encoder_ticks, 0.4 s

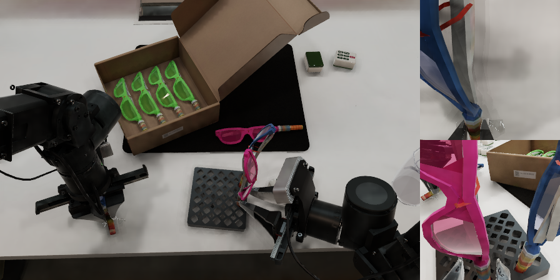R joints 22 113 20 74 -41 -7, 289 -67 46, 41 87 -25, 88 -45 -12, 26. L joints -21 110 71 -59 8 -38, 271 173 20, -22 -9 -97, 32 -95 2, 10. Camera 72 3 603, 51 -1 -86, -1 -100 0
2298,3334,2275,2890,1578,1972,26,1812,3300,2853,1377,2139,1615,10

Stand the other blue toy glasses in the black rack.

2271,3299,2246,2871,1556,1958,28,1775,3158,2734,1535,2123,1701,0
